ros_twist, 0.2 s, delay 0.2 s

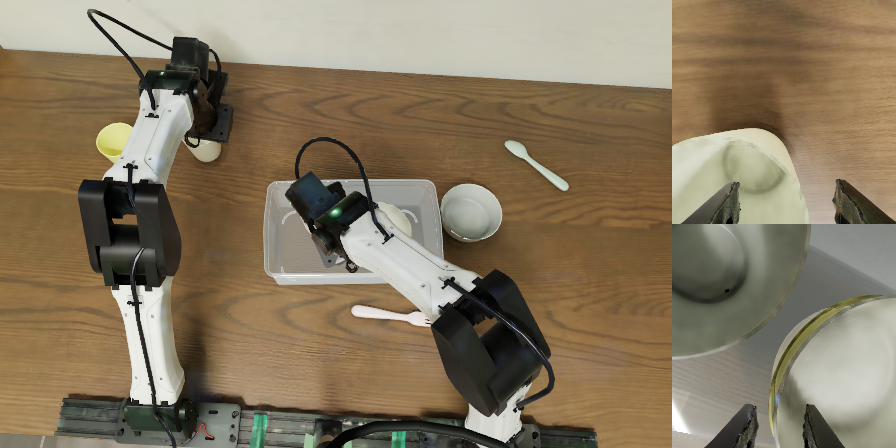R 326 -18 75, 30 -12 -95, 43 -87 24, 24. L 536 266 83, 34 3 -94, -8 -100 -6, 46. Camera 23 6 907, 37 1 -93, 6 -100 2

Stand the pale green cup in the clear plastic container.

right_twist: {linear: {x: 0.006, y: 0.003, z: 0.112}, angular: {x: 0.05, y: -0.05, z: 0.00}}
right_gripper: {position: 0.024}
left_twist: {linear: {x: 0.011, y: -0.003, z: 0.165}, angular: {x: 0.00, y: -0.23, z: 0.00}}
left_gripper: {position: 0.000}
